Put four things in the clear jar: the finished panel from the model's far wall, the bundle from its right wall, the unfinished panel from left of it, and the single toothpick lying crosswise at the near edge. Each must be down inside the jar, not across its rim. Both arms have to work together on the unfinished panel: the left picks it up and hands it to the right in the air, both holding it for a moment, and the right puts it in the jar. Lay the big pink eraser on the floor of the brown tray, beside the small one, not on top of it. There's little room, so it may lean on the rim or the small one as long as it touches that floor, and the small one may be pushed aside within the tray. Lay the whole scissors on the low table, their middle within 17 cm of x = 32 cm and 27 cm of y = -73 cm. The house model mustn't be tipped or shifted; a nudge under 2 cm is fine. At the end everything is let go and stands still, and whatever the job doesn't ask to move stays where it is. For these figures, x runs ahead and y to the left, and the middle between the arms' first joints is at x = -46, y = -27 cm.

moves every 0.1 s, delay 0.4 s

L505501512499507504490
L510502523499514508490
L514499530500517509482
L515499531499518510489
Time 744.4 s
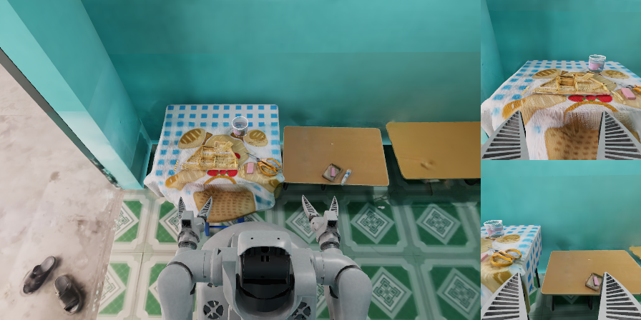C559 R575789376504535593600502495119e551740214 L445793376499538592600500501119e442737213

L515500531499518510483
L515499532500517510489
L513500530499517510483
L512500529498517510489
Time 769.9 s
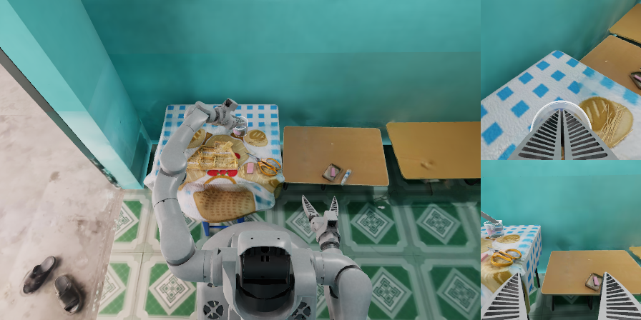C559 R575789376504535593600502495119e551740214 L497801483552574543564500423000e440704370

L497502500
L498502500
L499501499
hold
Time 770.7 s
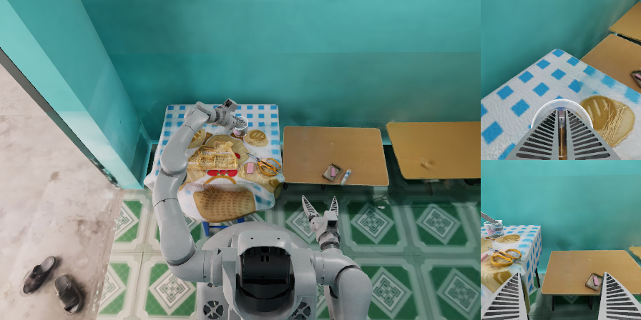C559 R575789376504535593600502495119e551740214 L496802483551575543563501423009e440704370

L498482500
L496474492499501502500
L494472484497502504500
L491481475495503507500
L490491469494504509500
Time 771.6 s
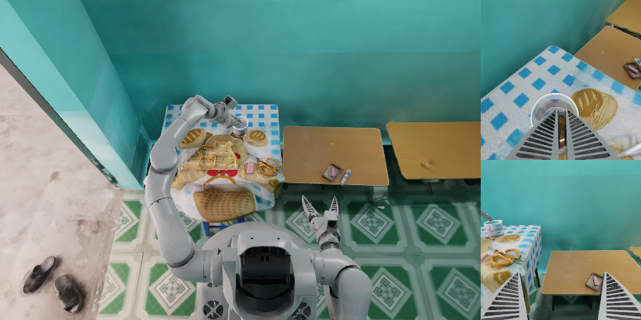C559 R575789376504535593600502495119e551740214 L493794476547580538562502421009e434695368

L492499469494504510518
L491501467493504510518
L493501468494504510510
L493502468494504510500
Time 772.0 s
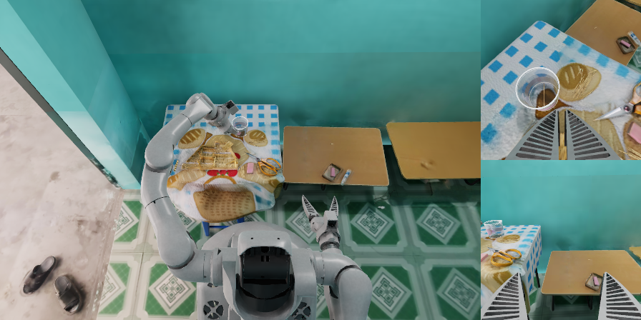C559 R575789376504535593600502495119e551740214 L487794461534590527556503418009e433687366

L492503467493505510500
L493503470494504509500
L497501482497503506500
L497501485497502505500
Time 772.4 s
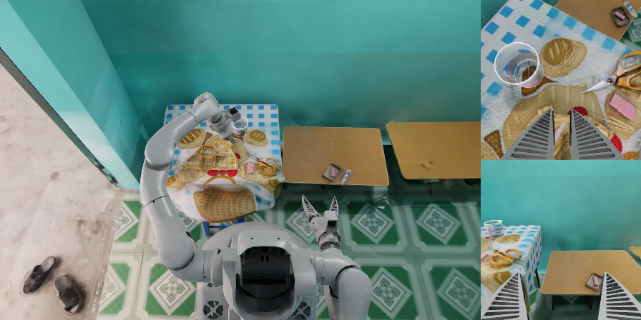C559 R575789376504535593600502495119e551740214 L482796448522596517552503415025e435682365

L496502484496502505500
L497502485497502504500
L498501488498502504500
L498501490498502503500e512491498
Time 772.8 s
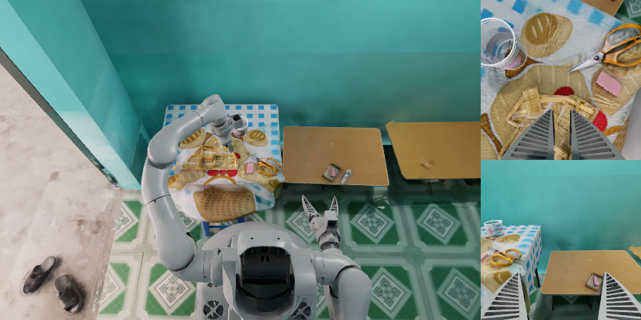C559 R575789376504535593600502495119e551740214 L479797438512599510548503412025e438679365

L499501491498501502500e512491498
L504496497500501501500
L503498496499501501500
L501501493
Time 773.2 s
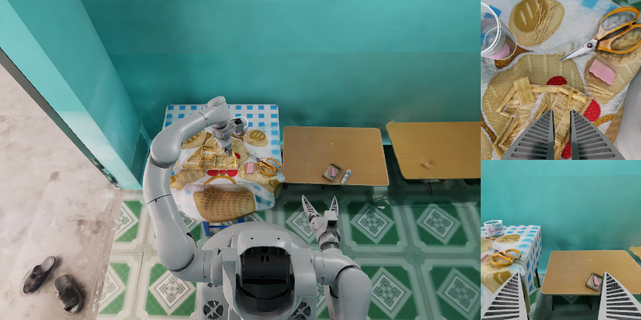C559 R575789376504535593600502495119e551740214 L477798433506600505546502411025e440678365

L500501494499501501500
L499501494499501502500e508495499
L500500496e510494499
L505497500
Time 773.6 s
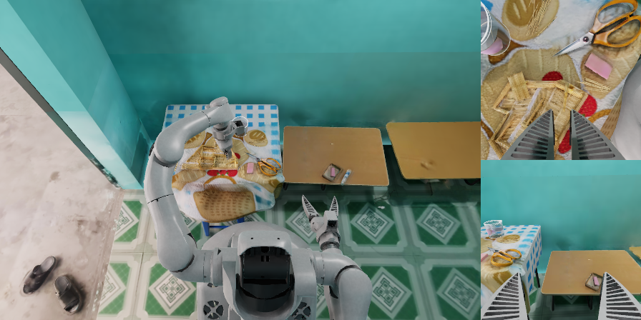C559 R575789376504535593600502495119e551740214 L476798430502600503544502410025e444675364

L504498501
L503499499
L503500499
L503500499
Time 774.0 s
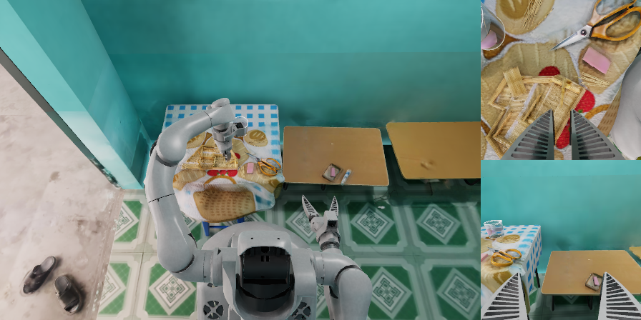C559 R575789376504535593600502495119e551740214 L474799428500600502544502410025e446674364

L503500499
hold
hold
hold
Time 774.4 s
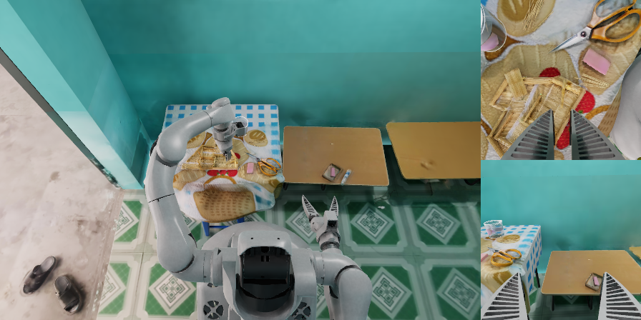C559 R575789376504535593600502495119e551740214 L475798428500600502544502410025e446674364

L511507504500503500495
L522514509500505500495
L525519511500506500492
L525520510500506500500
L515521506500504501500
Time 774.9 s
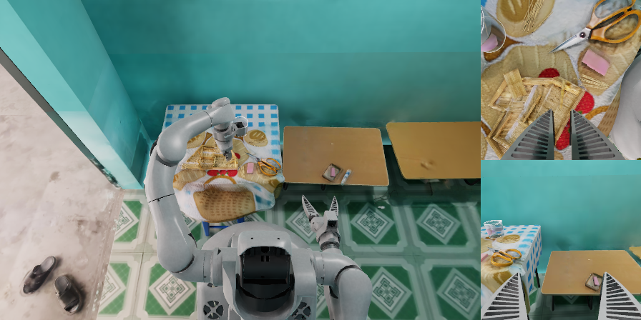C559 R575789376504535593600502495119e551740214 L476799428501600502543502410024e447674364

L506521502
L499516501
L498511501
L498506502
